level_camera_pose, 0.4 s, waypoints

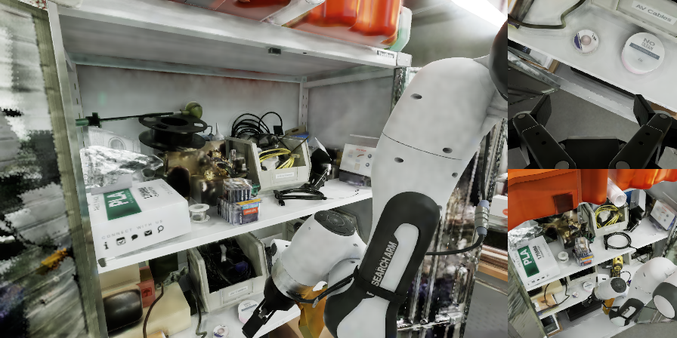R 5 481 499, -40 87 28, 57 0 82, 88. Camera 572, 0 21 98, 100 0 0
R501620375460587528557500582088

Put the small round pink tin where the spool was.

done
